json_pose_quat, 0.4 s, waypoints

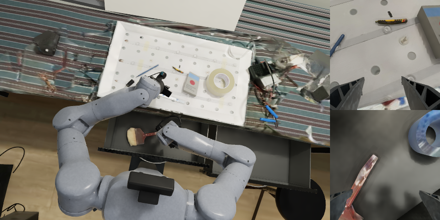R 222 -58 -136, -2 -2 -100, -64 -77 3, 78. L 450 20 73, 45 -21 -87, -38 -93 3, 45. Camera 147 26 1015, 19 -5 -98, 18 -98 8
{"right": {"position": [0.222, -0.058, -0.136], "rotation": [0.014, 0.940, -0.342, -0.008], "gripper": 0.078}, "left": {"position": [0.450, 0.020, 0.073], "rotation": [0.062, 0.949, -0.182, 0.251], "gripper": 0.045}}

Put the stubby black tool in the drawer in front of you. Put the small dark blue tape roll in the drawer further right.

{"right": {"position": [0.218, -0.155, -0.142], "rotation": [0.017, 0.981, -0.177, 0.075]}, "left": {"position": [0.427, 0.146, 0.070], "rotation": [0.057, 0.941, -0.252, 0.220], "gripper": 0.044}}
